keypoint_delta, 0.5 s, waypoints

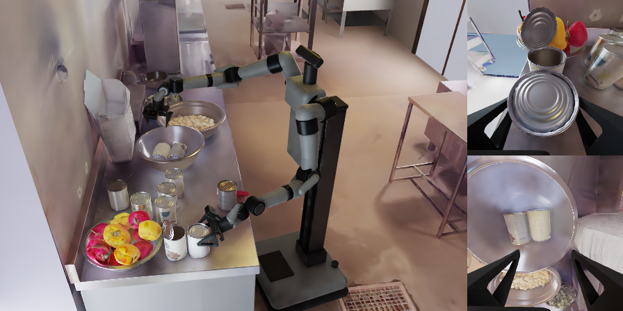R -374 1044 1805, -13 99 -5, -99 -12 12, 89. L -137 1194 1193, -92 36 -17, -19 -2 98, 89. Camera 1280, 0 56 83, 100 0 0

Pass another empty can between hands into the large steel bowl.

R500500500504501500496499500 L494500500502505490499502507
